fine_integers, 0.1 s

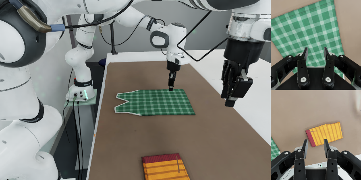R 581 -418 340, 0 0 -100, -27 -96 0, 40. L 569 54 120, 0 1 -100, -38 -92 -1, 46. Camera 297 -800 595, 7 87 -49, 100 -8 0
58070,-41823,34008,31085,-4240,-35,3959,56900,5372,12040,-30751,6128,-6,4565

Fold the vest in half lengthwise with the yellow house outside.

58054,-41815,33996,31085,-4246,-21,4029,54774,2869,10474,-31133,4395,9,4513
